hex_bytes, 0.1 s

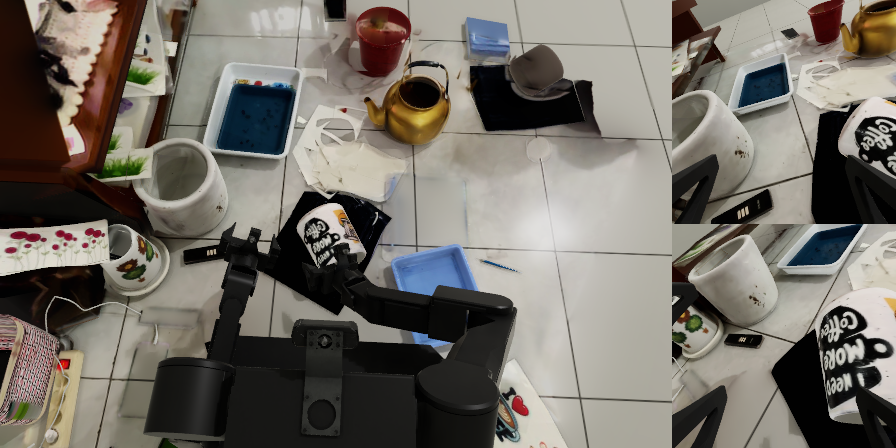R -41 1212 453, -58 44 68, 81 38 45, 99. L -213 1137 503, 8 36 93, 94 29 -19, 99. Camera 1438, 0 91 42, 100 0 0

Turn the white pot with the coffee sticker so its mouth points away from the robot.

79D8657E87D27BE80502880080080080080080001C
